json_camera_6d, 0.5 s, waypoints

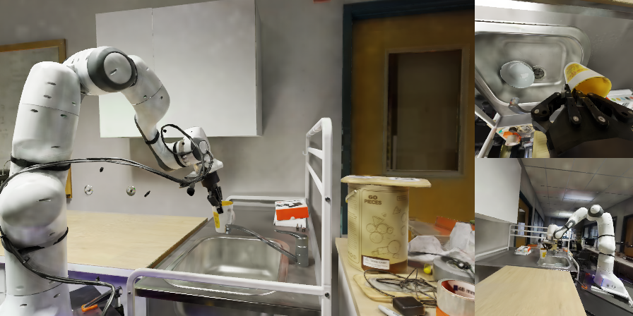R -69 211 1078, 31 94 14, 16 -19 97, 8. Camera 403, -1 -100 -5
{"arm": {"position": [-0.069, 0.211, 1.078], "rotation": [-0.938, 0.276, 0.208, 0.158, -0.191, 0.969], "gripper": 0.008}}

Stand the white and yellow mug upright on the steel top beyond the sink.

{"arm": {"position": [-0.010, 0.215, 1.237], "rotation": [-0.950, 0.246, 0.190, 0.150, -0.174, 0.973], "gripper": 0.000}}
